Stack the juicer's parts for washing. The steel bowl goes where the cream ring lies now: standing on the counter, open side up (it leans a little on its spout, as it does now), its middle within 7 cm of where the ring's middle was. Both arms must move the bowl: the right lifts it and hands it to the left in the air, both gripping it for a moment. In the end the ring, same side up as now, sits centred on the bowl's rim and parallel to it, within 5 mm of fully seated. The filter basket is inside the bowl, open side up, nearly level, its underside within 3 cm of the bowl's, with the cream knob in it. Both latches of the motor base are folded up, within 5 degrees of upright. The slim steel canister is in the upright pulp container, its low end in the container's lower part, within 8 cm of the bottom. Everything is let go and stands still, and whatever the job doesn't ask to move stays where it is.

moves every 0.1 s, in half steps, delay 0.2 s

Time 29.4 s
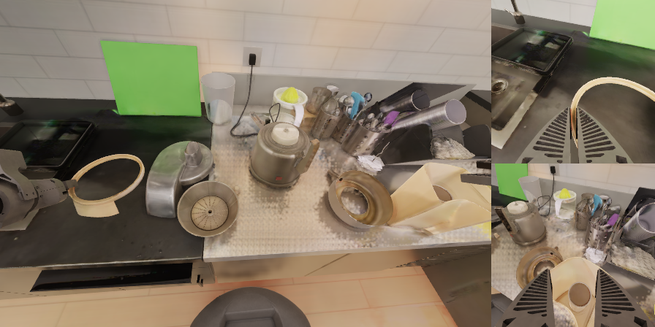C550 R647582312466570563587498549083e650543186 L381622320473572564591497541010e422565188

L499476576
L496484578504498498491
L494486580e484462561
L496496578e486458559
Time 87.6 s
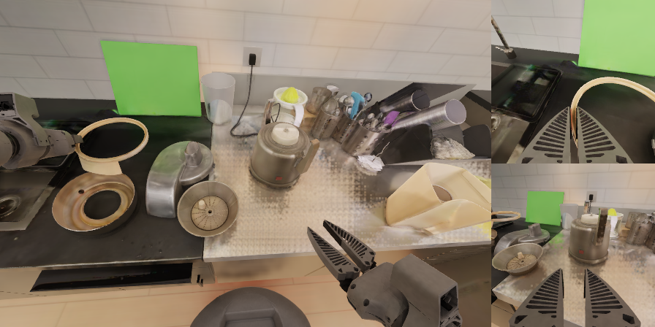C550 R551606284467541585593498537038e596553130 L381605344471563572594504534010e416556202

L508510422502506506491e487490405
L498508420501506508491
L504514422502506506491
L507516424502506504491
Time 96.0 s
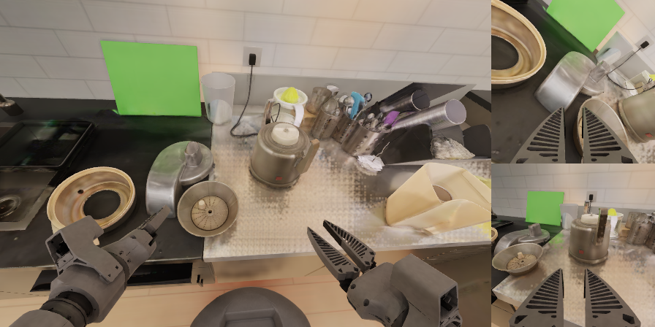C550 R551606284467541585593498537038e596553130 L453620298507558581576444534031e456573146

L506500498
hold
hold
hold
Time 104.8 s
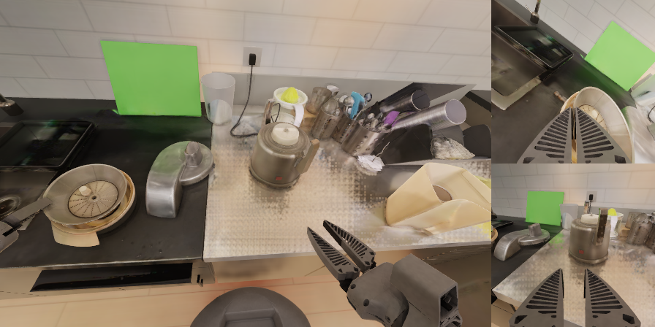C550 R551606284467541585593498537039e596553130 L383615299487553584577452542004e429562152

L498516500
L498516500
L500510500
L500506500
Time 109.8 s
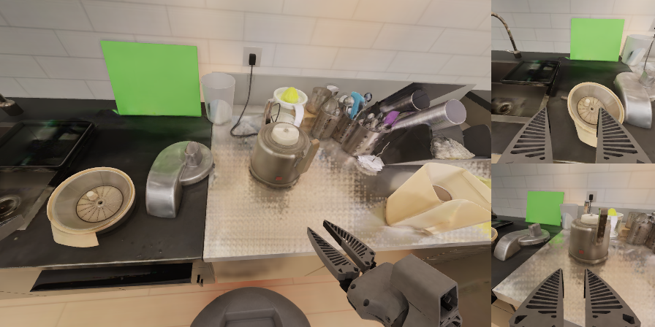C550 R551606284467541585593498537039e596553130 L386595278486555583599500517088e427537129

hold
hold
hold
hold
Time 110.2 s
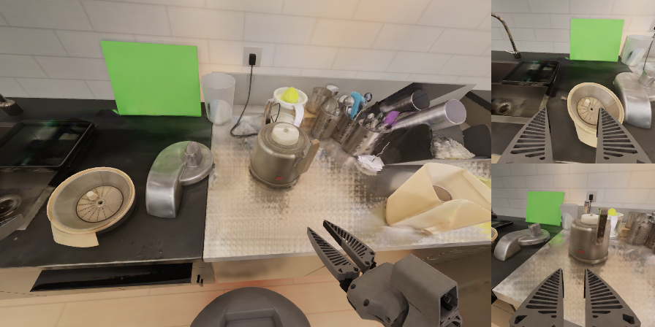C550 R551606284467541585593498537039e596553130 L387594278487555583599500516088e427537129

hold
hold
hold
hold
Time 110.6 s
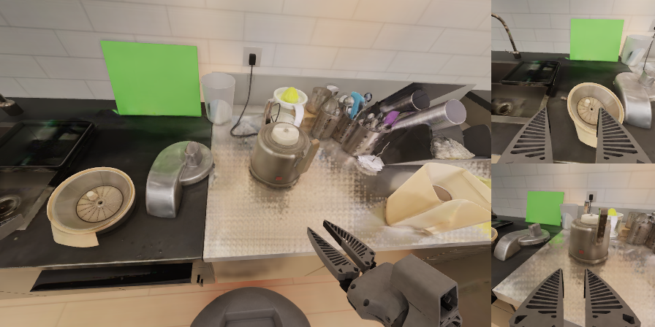C550 R551606284467541585593498537039e596553130 L387594278487555583599500516088e427537129

done
